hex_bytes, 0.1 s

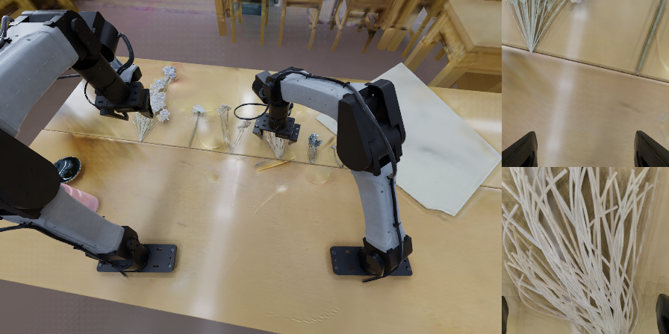R 83 590 419, 4 100 4, 96 -3 -28, 98. L -315 429 387, -2 99 16, 100 0 9, 66. Camera 617, -1 89 46, 100 1 0

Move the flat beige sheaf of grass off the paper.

8108106FC806806800000800800800800800800545
